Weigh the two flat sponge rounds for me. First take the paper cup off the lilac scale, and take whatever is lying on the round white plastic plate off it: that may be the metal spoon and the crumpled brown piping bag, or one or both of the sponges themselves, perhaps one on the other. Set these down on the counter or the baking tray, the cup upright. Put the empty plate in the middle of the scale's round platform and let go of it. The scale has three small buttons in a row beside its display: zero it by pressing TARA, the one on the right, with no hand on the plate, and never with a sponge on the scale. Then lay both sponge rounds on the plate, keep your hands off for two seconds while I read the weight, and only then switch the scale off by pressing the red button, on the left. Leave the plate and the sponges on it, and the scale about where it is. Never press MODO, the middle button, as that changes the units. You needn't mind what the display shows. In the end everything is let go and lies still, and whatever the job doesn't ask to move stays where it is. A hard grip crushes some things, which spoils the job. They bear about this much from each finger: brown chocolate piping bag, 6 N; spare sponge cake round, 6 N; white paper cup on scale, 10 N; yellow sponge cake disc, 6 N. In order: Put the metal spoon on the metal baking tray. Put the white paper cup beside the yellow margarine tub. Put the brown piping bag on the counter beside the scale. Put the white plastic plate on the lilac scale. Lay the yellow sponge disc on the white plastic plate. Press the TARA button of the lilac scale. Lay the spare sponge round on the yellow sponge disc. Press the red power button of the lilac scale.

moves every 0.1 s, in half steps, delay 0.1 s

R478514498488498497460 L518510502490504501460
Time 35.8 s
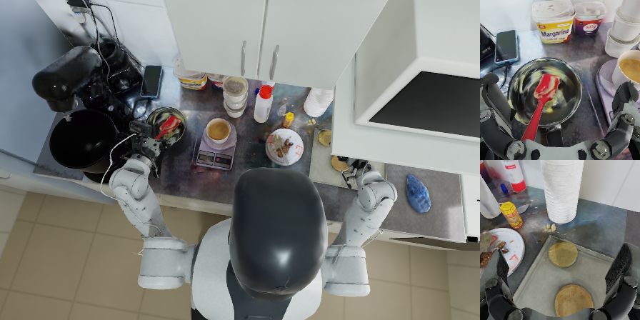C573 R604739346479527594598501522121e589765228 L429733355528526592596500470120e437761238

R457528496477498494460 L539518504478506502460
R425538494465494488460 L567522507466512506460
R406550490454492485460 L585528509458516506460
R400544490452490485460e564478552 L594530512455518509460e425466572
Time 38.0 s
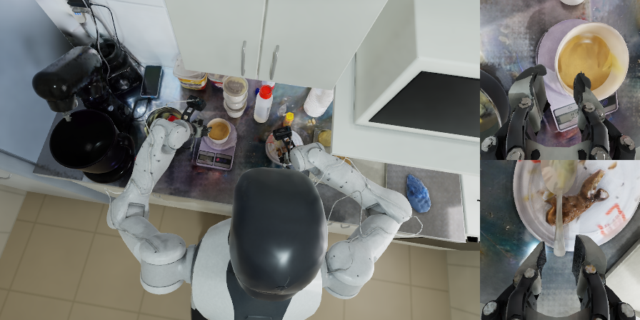C573 R551771336488594533594500534033e623722273 L468756364539580545588482455030e406734273

R506530503 L514534519
R504518502500500500476 L511520511500500500476
R500508498498500500476 L504508502500500498476e494492503
R500502498498500500486 L502500500500500500486e492490501
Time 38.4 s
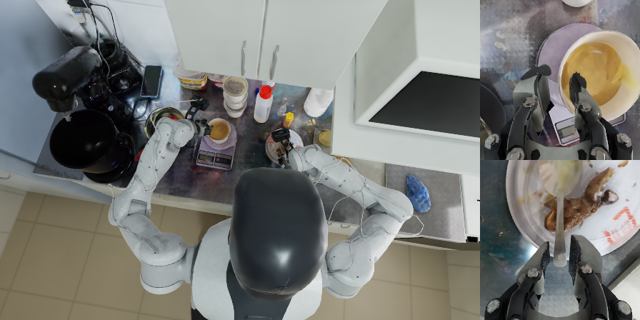C573 R552776337488594533594500534019e624721274 L470761367539580545588482456013e407734274

R500502498500500500494
R500500500500500500494
R500500500500500500494
hold
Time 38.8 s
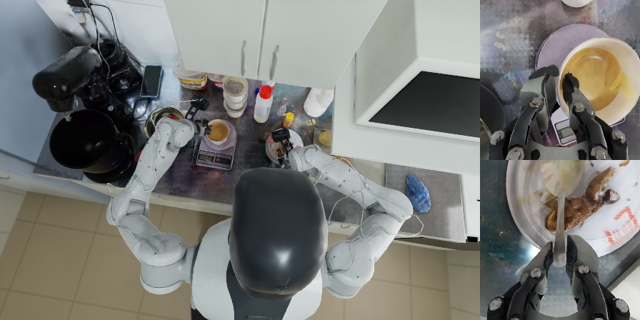C573 R551776337488594532594500534015e624721274 L470761367538581545588483456004e407733275

R500490500 L500488500
R500478500 L500476500
R500470502e507468509 L502468502
R500468504e509464509 L500470502e481470510
R505480506 L500480502e481472506
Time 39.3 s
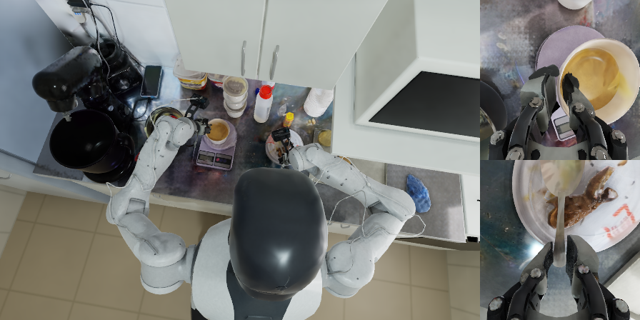C573 R551773336488594532594501534015e624718275 L470758367539581544588482456004e406731276

R500492502 L494492503
hold
hold
hold
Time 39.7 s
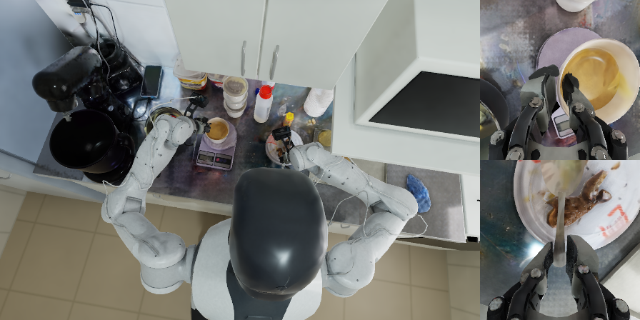C573 R551771337488594532594500534015e625716274 L470756367538581545588483456004e405728277

hold
R523498493500504500490 L491498527
R547498485500510500490 L479498552
R582500477500518500490 L459498585500494498500
R601500469500524500490 L443498607500488498500
R615500466500530500490 L440498619500484500500e539460562
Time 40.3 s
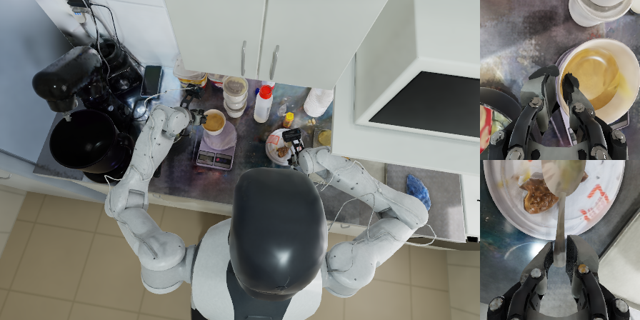C573 R563770333491594533597500526015e631714266 L464756379538581545589483457004e408726282

R613500464500530500490 L447496622500482500500e552452569
R613506464500530500490 L463508621500484500500
R611512464500532500490 L476522617500484500500
R574532476500520498490 L491552567498490500500
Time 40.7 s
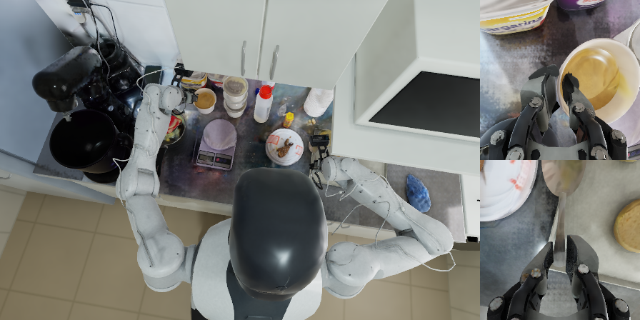C573 R586771326498594535600501504015e640709249 L454757404532580550593483467004e419718295

R533548488500506498490 L496568523
R507546491 L496562500
R505532493 L500542496
R502516498498500500518 L502518498498500500524
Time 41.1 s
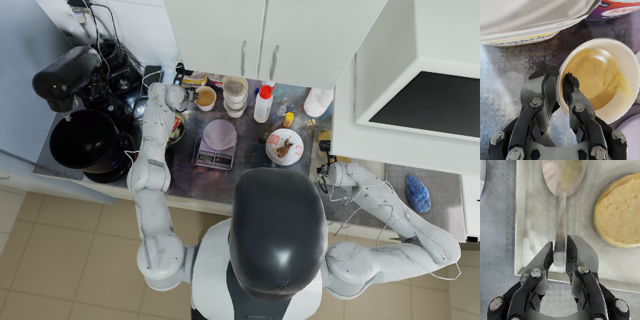C573 R593778324501594535600500498015e642707243 L454768410531580551594483470004e427716299

R500506498498500500518 L500508498498500500524
R498502500500498500514 L500504498500502500516
hold
hold
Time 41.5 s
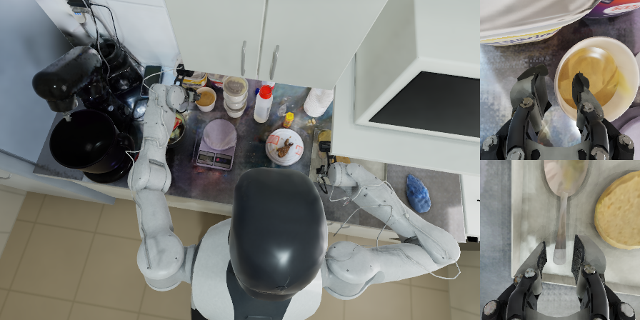C573 R593779324501594534600500498031e642707243 L454769410531580550594483469027e427716299

hold
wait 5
R500478500 L497472492
R500454500 L494444485
R501436506502490500500 L494410466
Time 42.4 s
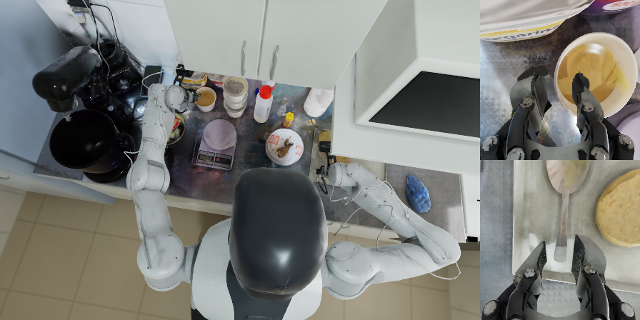C573 R593777323500594533600500499031e642707243 L453766408531581550594483470027e425717298

R501432508502478500500 L494394446
R503448508502478500500 L537428430500506504528
R503464508502482500500 L580472419499512508528
R502484504502492500500 L612510416495516509518
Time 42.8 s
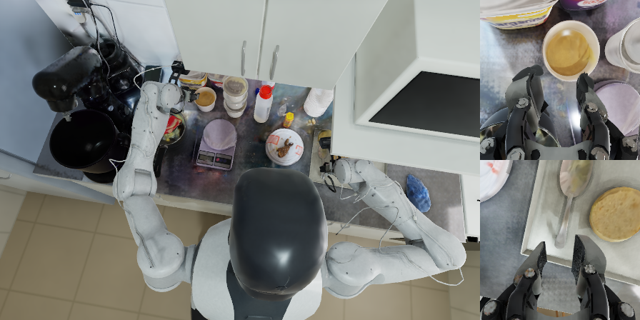C573 R592767324495594533599500514031e643704241 L456750397530582549594484469044e416718293

R504492504 L608520420495514509500
R502496502 L614524421495514509500
L616524421497516508500
L616524421497516508500e517500510
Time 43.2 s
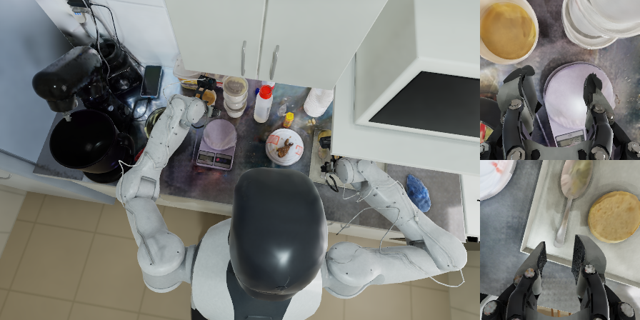C573 R592766324495594534599500516031e643704241 L478754381529585543591489461054e417722292

L614526421495514509500e520490516
L613522426495516511500
L615520425495516511500
L617520429497516508500
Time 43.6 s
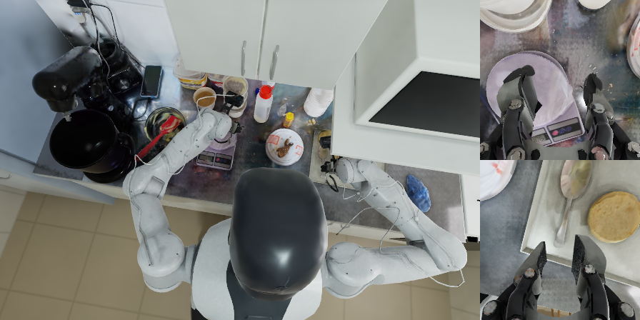C573 R592765324495594534599500516031e643704241 L500759365527589537588493453054e424722295

L619522431497516508500e564482531
L620524435495514509500e574474534
L617522443497514510500
L619522449497514510500
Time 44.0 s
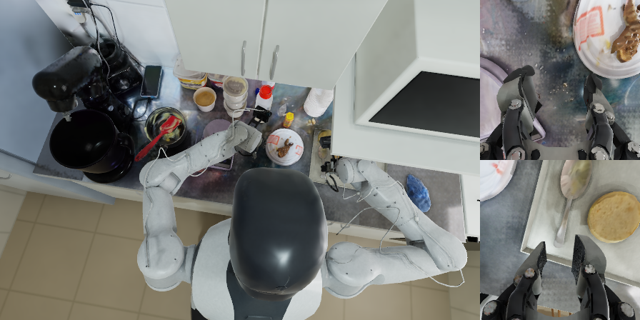C573 R592765324495594534599500516031e643704241 L524764352525591532583496445054e438720300

L620524451495514511500
L593518466497510508500e586470513
L568512477499508506500e563466509
L530504497
